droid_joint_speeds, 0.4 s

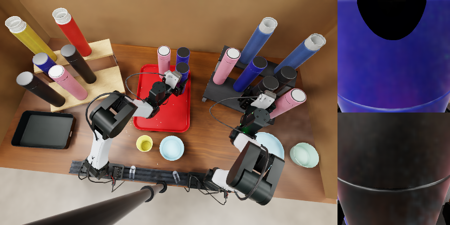R joints -26 89 27 57 -2 -1, 391 -424 208, 92 -39 -9, -39 -92 -1, 92. L joints -33 127 61 61 0 1, 477 -75 145, 82 -57 -8, -57 -82 0, 64. Camera 16 -48 866, 34 2 -94, 10 -99 2

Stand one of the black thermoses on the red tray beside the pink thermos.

[0.00, 0.00, 0.00, 0.00, -0.02, 0.00, 0.76, 0.00, -0.01, 0.00, -0.01, 0.00, 0.02, 0.00]
